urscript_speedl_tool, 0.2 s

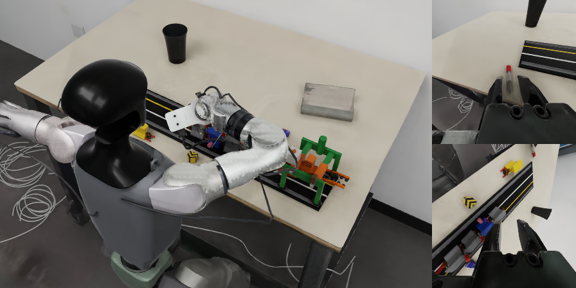R -59 783 823, -33 74 58, -34 -67 66, 25. L -357 892 957, 23 44 87, 97 0 -26, 26. Camera 923, 0 73 68, 100 0 0

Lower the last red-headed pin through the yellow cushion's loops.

speedl(in_tool([0.000, 0.002, -0.001, 0.00, 0.01, -0.01]), a=5) # right
rq_move(179) # right
speedl(in_tool([-0.021, -0.004, 0.042, 0.01, 0.02, -0.02]), a=5) # left
rq_move(180) # left
